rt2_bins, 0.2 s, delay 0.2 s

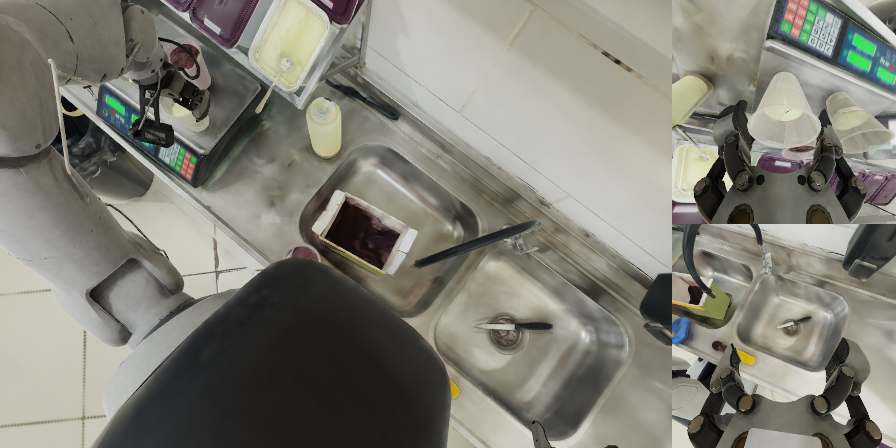R 252 -448 242, 76 31 -58, 38 -93 0, 121. L 270 507 213, 3 1 -100, -42 91 0, 85. Camera 182 22 936, 13 11 -99, 64 -77 0

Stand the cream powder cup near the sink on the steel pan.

0 128 128 128 128 128 128 0 128 128 125 128 128 128 110
